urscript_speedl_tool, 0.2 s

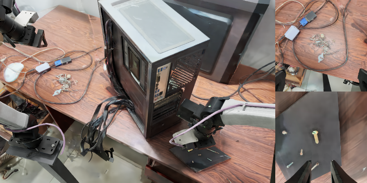R 231 761 333, 2 100 3, -23 -2 97, 23. L -403 512 636, 12 87 48, 97 -1 -23, 90. Camera 827, 0 79 61, 100 0 0

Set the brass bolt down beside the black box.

speedl(in_tool([0.018, 0.003, 0.012, 0.02, 0.02, -0.12]), a=5) # right
rq_move(191) # right
speedl(in_tool([0.000, 0.000, 0.000, 0.00, 0.00, 0.00]), a=5) # left
rq_move(0) # left
